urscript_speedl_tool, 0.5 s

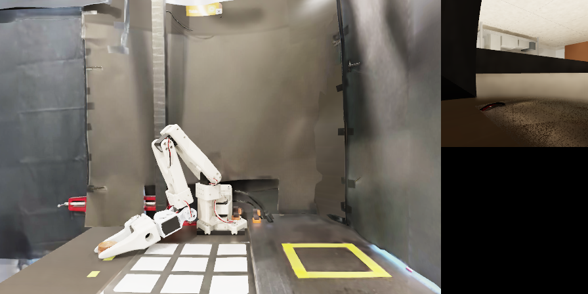R -203 184 496, -80 32 -51, 54 0 -84, 29. Camera 193, 0 2 100, 100 2 0

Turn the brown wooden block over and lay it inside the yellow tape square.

speedl(in_tool([-0.027, 0.038, -0.034, -0.14, 0.40, -0.35]), a=5)
rq_move(255)
